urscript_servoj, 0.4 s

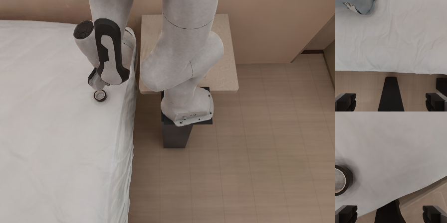R joints -62 -1 36 -172 -18 167 67, 267 -440 134, -9 -4 -100, -49 -87 8, 74. L joints 0 -39 1 -160 0 119 44, 320 331 361, -2 0 -100, 3 -100 0, 78. Camera 47 38 936, -1 -36 -93, -100 1 0
servoj([-1.0767, -0.0168, 0.6333, -3.0008, -0.3085, 2.9181, 1.1637]) # right
rq_move(13) # right
servoj([0.0063, -0.6838, 0.0136, -2.7842, 0.0068, 2.0758, 0.7697]) # left
rq_move(0) # left

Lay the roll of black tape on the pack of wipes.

servoj([-0.9532, -0.0420, 0.7176, -2.9591, -0.0870, 2.9036, 1.2556]) # right
rq_move(5) # right
